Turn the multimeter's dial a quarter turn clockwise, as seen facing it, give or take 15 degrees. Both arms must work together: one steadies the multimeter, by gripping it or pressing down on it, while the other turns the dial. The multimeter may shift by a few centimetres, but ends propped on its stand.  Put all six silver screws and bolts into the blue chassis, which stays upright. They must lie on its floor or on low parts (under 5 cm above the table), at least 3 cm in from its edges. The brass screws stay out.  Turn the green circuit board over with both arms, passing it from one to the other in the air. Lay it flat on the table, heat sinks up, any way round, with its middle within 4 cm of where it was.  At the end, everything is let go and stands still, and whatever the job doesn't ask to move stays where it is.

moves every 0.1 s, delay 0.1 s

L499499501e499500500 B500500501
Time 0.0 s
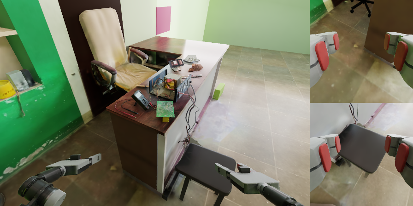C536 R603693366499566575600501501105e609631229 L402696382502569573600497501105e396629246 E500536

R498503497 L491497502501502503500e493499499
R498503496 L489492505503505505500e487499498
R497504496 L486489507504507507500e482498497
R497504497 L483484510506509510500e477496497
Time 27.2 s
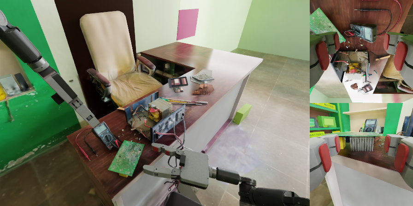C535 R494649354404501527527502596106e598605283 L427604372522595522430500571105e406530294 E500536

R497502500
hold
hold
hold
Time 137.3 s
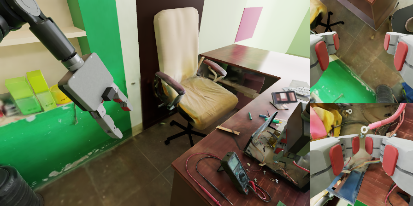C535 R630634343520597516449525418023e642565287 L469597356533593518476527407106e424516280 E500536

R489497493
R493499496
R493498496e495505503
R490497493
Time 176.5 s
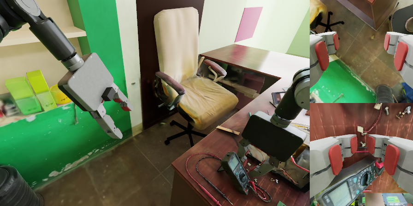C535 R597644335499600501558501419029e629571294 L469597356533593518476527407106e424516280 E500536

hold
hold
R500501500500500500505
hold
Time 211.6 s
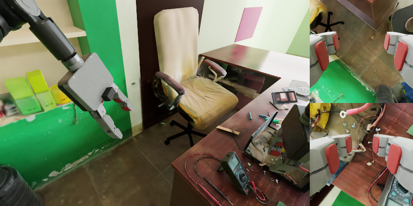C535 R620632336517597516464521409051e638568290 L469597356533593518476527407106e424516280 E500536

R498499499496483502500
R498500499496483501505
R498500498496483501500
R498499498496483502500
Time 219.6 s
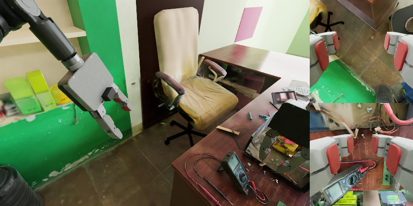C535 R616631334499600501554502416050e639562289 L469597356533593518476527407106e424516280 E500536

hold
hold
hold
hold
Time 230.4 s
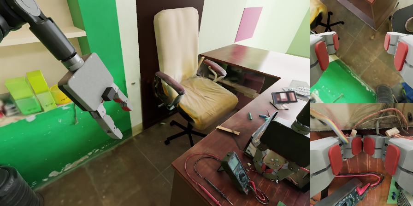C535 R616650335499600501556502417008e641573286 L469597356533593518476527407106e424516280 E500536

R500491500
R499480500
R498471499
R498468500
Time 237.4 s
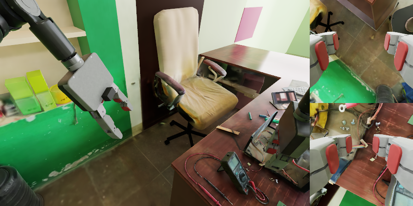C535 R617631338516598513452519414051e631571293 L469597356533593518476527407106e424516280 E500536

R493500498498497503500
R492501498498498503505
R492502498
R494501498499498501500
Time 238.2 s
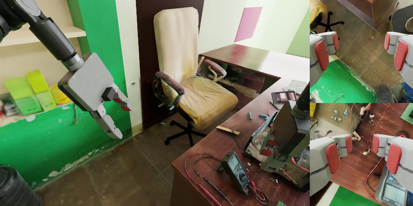C535 R611632337510599508457512411053e630569294 L469597356533593518476527407106e424516280 E500536

R496501499499499501500
R496501499
R497501499499499501505
R497501499
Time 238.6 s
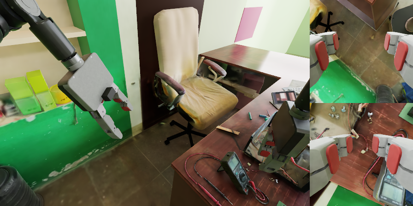C535 R610632336508599507458510410052e629569294 L469597356533593518476527407106e424516280 E500536

R497500499500499501500
R498500499
R496498499496496504500
R493496498493492508500
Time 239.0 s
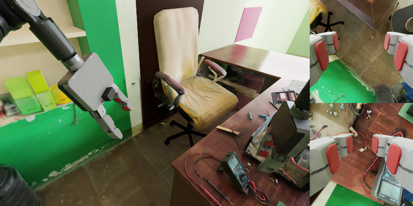C535 R608632336506600506460507409052e629569294 L469597356533593518476527407106e424516280 E500536

R496497500496496505500
hold
hold
hold
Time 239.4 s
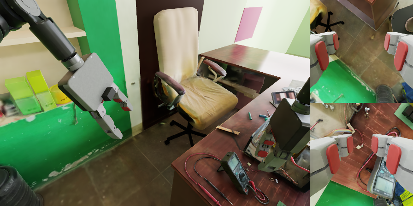C535 R607631335500600501465500406051e629566294 L469597356533593518476527407106e424516280 E500536

hold
hold
hold
R500500500500500500505
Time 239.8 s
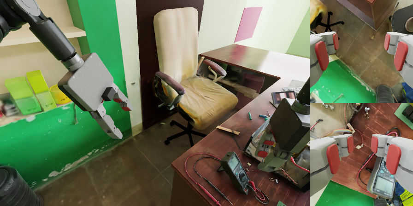C535 R607631335499600501465500406050e629566294 L469597356533593518476527407106e424516280 E500536

hold
hold
hold
R500500500500500500505
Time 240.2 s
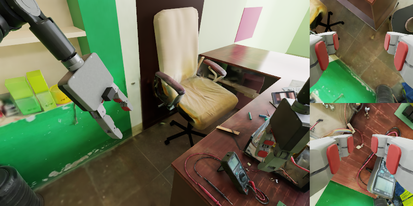C535 R607631335499600501465500406049e629566294 L469597356533593518476527407106e424516280 E500536

hold
hold
hold
hold
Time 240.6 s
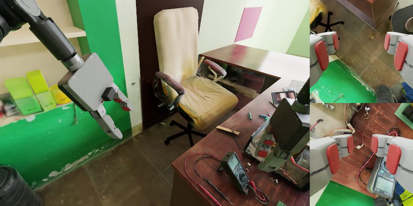C535 R607631335499600501465500406049e629566294 L469597356533593518476527407106e424516280 E500536

hold
hold
hold
hold
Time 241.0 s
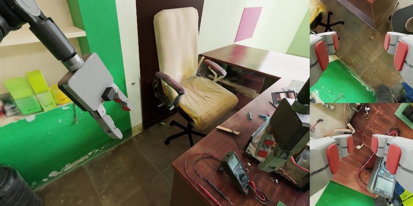C535 R607631335499600501465500406048e629566294 L469597356533593518476527407106e424516280 E500536

hold
hold
hold
hold
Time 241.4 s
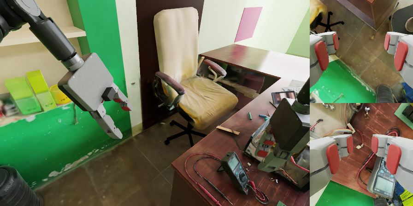C535 R607631335499600501465500406048e629566294 L469597356533593518476527407106e424516280 E500536

R500500500500500500505
hold
hold
hold
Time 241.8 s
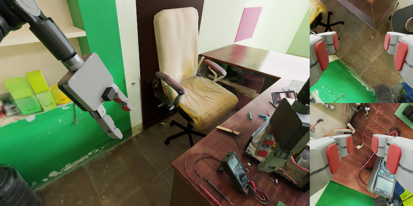C535 R607631335499600501465501406048e629566294 L469597356533593518476527407106e424516280 E500536

R500501500500500500505
hold
hold
hold
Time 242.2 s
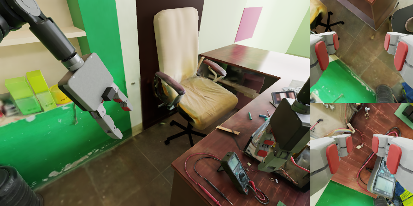C535 R607631335499600501465501406050e629566294 L469597356533593518476527407106e424516280 E500536

hold
hold
hold
hold
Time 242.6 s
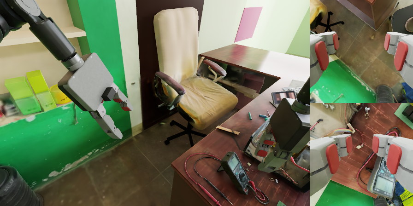C535 R607631335499600501465501406051e629566294 L469597356533593518476527407106e424516280 E500536

hold
R500500500500500500505
hold
hold
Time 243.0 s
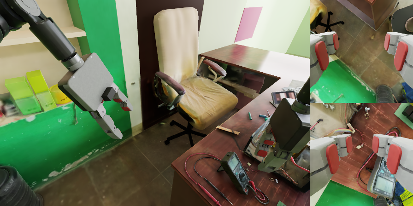C535 R607631335499600501465501406051e629566294 L469597356533593518476527407106e424516280 E500536

hold
R500500500500500500505
hold
hold
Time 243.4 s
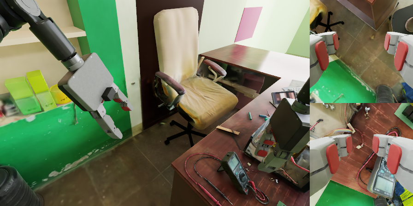C535 R607631335499600501465501406052e629566294 L469597356533593518476527407106e424516280 E500536

hold
hold
hold
hold
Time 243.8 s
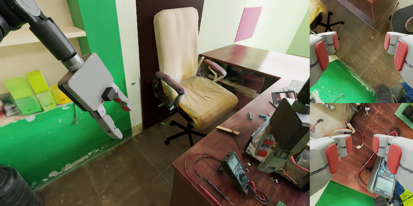C535 R607631335499600501465501406053e629566294 L469597356533593518476527407106e424516280 E500536

hold
hold
hold
hold
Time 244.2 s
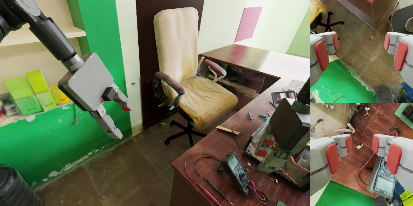C535 R607631335499600501465501406053e629566294 L469597356533593518476527407106e424516280 E500536

hold
hold
hold
hold
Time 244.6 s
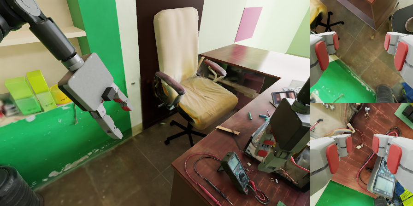C535 R607631335499600501465501406053e629566294 L469597356533593518476527407106e424516280 E500536

hold
hold
hold
hold
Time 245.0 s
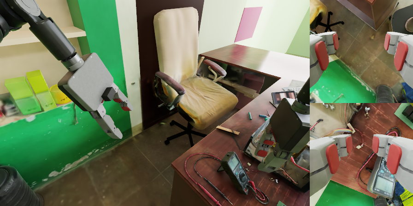C535 R607631335499600501465501406053e629566294 L469597356533593518476527407106e424516280 E500536

hold
hold
R500500500500500500505
hold
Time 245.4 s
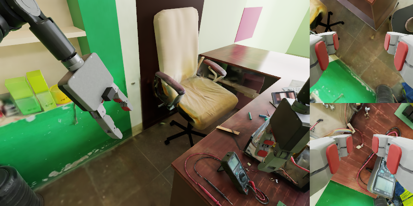C535 R607631335499600501465501406052e629566294 L469597356533593518476527407106e424516280 E500536

hold
hold
hold
hold
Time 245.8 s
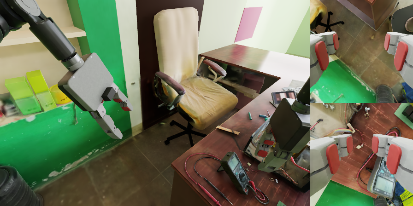C535 R607631335499600501465501406052e629566294 L469597356533593518476527407106e424516280 E500536

hold
hold
hold
hold
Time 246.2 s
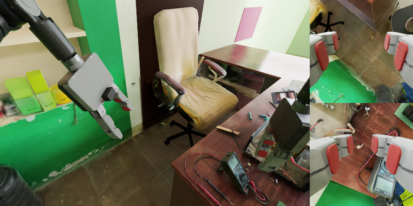C535 R607631335499600501465501406051e629566294 L469597356533593518476527407106e424516280 E500536

hold
hold
hold
R500501500500500500505
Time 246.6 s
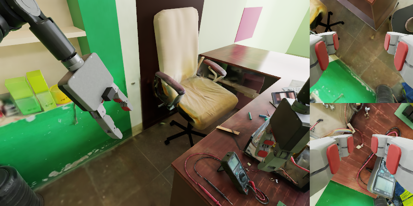C535 R607631335499600501465501406050e629566294 L469597356533593518476527407106e424516280 E500536

R499506500500501500483
R499511500500503500479
R499512499500503500500
R500511499500502500506
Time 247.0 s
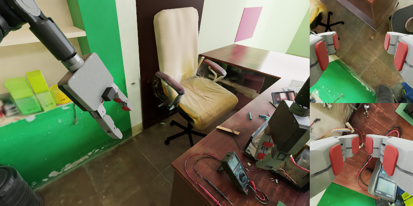C535 R606634335499600501462500407027e629568294 L469597356533593518476527407106e424516280 E500536

R500510499500502500500
R499508499500503500500
R499507500
R500507500
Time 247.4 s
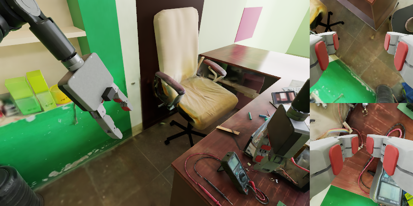C535 R605637335499600501459500409028e630571293 L469597356533593518476527407106e424516280 E500536

R500507500
R500506500
R500505500
R500505500
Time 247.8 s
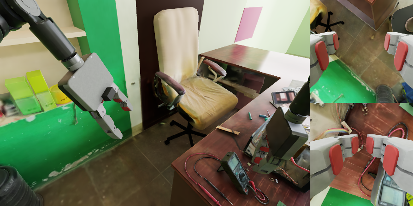C535 R605640335499600501459500409027e630573293 L469597356533593518476527407106e424516280 E500536

R500504500
R500504500
R500504500
R500503499
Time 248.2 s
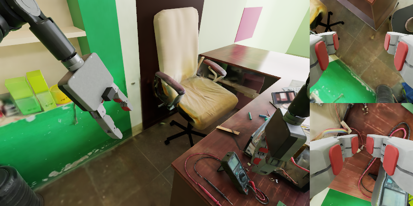C535 R605642335499600501459500409026e630574293 L469597356533593518476527407106e424516280 E500536

R501503500
R501503500
R500503500
R500503500
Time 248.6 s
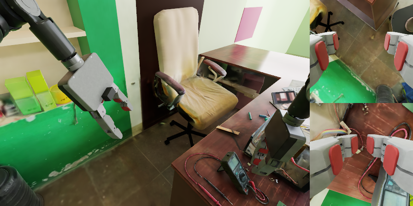C535 R606643335499600501459500409026e630575292 L469597356533593518476527407106e424516280 E500536

R500503500
R500503500
R500503500
R500503500
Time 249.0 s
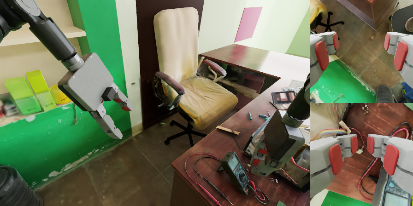C535 R605644335499600501459500409026e630575292 L469597356533593518476527407106e424516280 E500536

R500503500
R500503500
hold
hold
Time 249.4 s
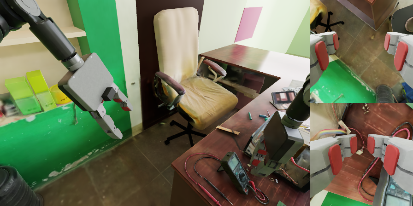C535 R605645335499600501459500409027e630576292 L469597356533593518476527407106e424516280 E500536

hold
hold
hold
hold
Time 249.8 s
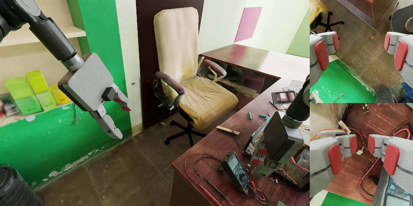C535 R606645335499600501459500409029e631576292 L469597356533593518476527407106e424516280 E500536

hold
hold
hold
hold
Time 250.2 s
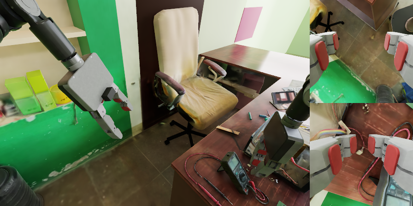C535 R606645335499600501459500409030e631576292 L469597356533593518476527407106e424516280 E500536

hold
hold
hold
hold
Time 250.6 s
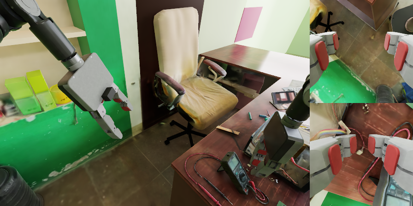C535 R606645335499600501459500409031e631576292 L469597356533593518476527407106e424516280 E500536

hold
hold
hold
hold
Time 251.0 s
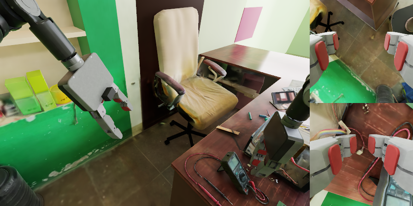C535 R606645335499600501459500409032e631576292 L469597356533593518476527407106e424516280 E500536

hold
hold
hold
hold
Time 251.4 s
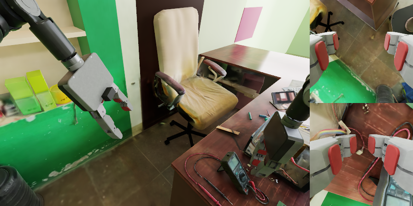C535 R606645335499600501459500409032e631576292 L469597356533593518476527407106e424516280 E500536

hold
hold
hold
hold
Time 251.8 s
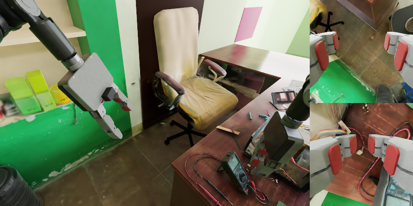C535 R606645335499600501459500409032e631576292 L469597356533593518476527407106e424516280 E500536

hold
hold
hold
hold
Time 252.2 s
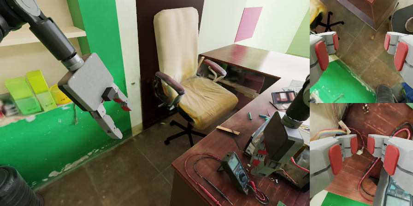C535 R606645335499600501459500409031e631576292 L469597356533593518476527407106e424516280 E500536

hold
hold
hold
hold
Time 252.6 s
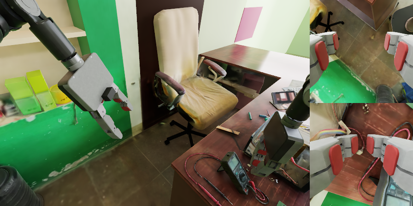C535 R606645335499600501459500409029e631576292 L469597356533593518476527407106e424516280 E500536

hold
hold
hold
hold
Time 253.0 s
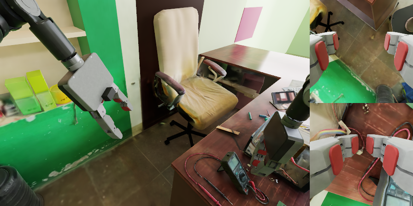C535 R606645335499600501459500409028e631576292 L469597356533593518476527407106e424516280 E500536

hold
hold
hold
hold
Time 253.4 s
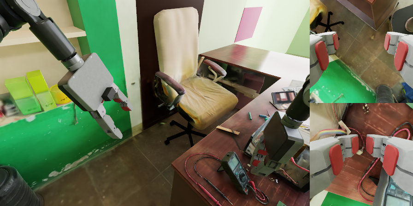C535 R606645335499600501459500409027e631576292 L469597356533593518476527407106e424516280 E500536

hold
hold
hold
hold
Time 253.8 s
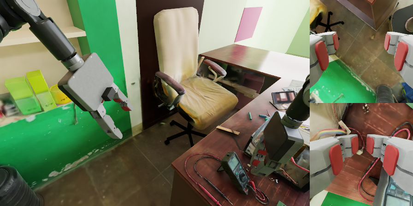C535 R606645335499600501459500409027e631576292 L469597356533593518476527407106e424516280 E500536

hold
hold
hold
hold
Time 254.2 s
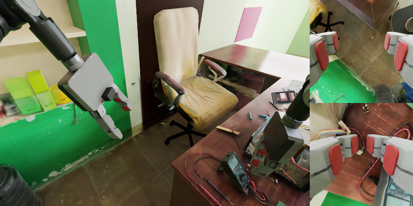C535 R606645335499600501459500409025e631576292 L469597356533593518476527407106e424516280 E500536

hold
hold
hold
hold
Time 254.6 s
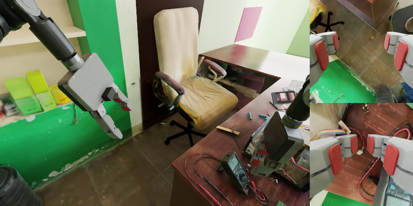C535 R606645335499600501459500409026e631576292 L469597356533593518476527407106e424516280 E500536

hold
hold
hold
R501502500500500500494
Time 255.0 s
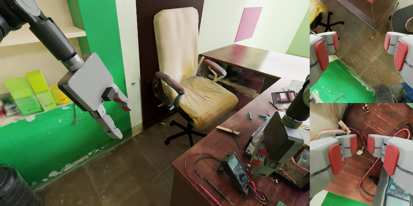C535 R606645335499600501459500409027e631576292 L469597356533593518476527407106e424516280 E500536

R502504501
R497505503500500500506
R491505504
R490505504
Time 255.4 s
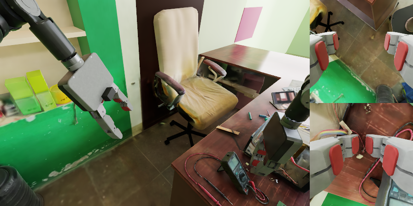C535 R605646336499600501459501409021e630576292 L469597356533593518476527407106e424516280 E500536

R491505504
R495504502
R499504500
R500506500
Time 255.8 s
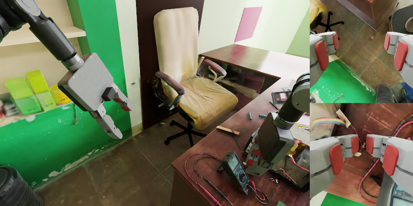C535 R602648337499600501459501409023e628577293 L469597356533593518476527407106e424516280 E500536

R500506500
R500504500500500500489
R500503500500500500488
R501505499499500499507
